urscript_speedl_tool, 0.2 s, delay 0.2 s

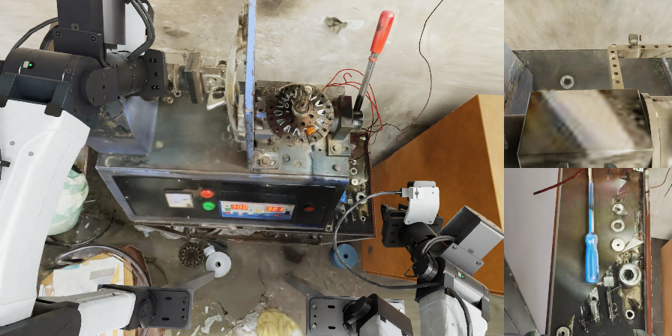R 304 652 96, -1 77 63, 100 0 2, 35. L -176 456 309, 4 80 60, 100 -1 -6, 14. Camera 710, 0 96 28, 100 0 0

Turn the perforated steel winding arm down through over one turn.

speedl(in_tool([0.000, 0.000, 0.000, 0.00, 0.00, 0.00]), a=5) # right
rq_move(164) # right
speedl(in_tool([-0.069, 0.000, 0.014, 0.00, 0.37, 0.01]), a=5) # left
rq_move(218) # left
